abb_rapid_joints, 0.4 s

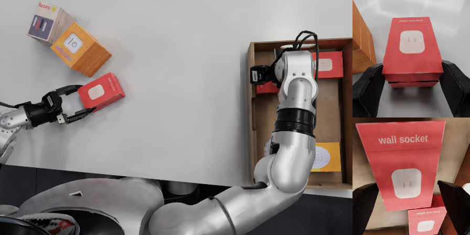R joints -37 -63 41 38 -20 -10 71, 287 -345 26, 9 -7 -99, 100 1 9, 66. L joints 1 54 -27 -1 -32 -2 -44, 244 112 37, 38 -81 -46, -90 -43 2, 52. Camera 147 -198 740, 7 13 -99, 1 -99 -13
T_ROB_R: MoveAbsJ [-37.0,-63.1,40.6,38.1,-19.6,-10.4,70.5], vmax, fine, tool0;
T_ROB_R: g_MoveTo 65.5;
T_ROB_L: MoveAbsJ [1.1,54.5,-27.2,-1.1,-32.1,-2.2,-43.7], vmax, fine, tool0;
T_ROB_L: g_MoveTo 52.0;

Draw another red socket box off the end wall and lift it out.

T_ROB_R: MoveAbsJ [-45.2,-57.8,46.7,49.7,-27.8,-11.6,73.7], vmax, fine, tool0;
T_ROB_R: g_MoveTo 65.1;
T_ROB_L: g_MoveTo 40.1;
